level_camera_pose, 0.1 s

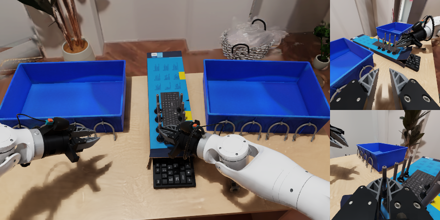R -9 705 475, -77 31 56, 59 0 81, 8. L -206 645 418, 69 52 50, 59 0 -80, 22. Camera 796, 0 78 62, 100 0 0
R498676369423531556559500581008 L449661355569552550559500420022

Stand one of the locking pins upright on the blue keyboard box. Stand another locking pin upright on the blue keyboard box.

R498677368423531556559500581000 L449661355569552550559500419023
